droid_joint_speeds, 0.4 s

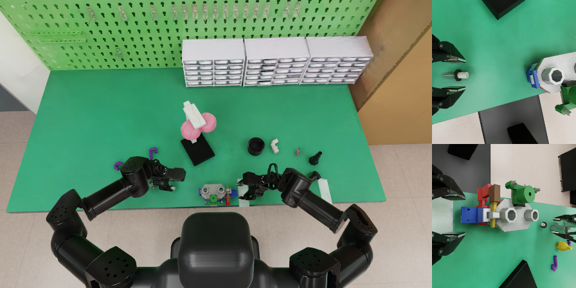R joints -34 -53 67 -99 -21 15 45, 382 -115 51, 0 67 -74, 100 2 1, 53. L joints -52 57 -81 -105 4 32 -60, 409 205 65, -4 -27 -96, -98 18 -1, 38. Camera 28 -7 1248, 45 0 -89, 0 -100 0

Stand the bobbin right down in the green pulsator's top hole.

[0.02, 0.16, 0.05, 0.13, 0.06, -0.01, -0.05, 0.50, 0.05, -0.08, -0.03, 0.11, -0.02, -0.04, 0.07, 0.65]
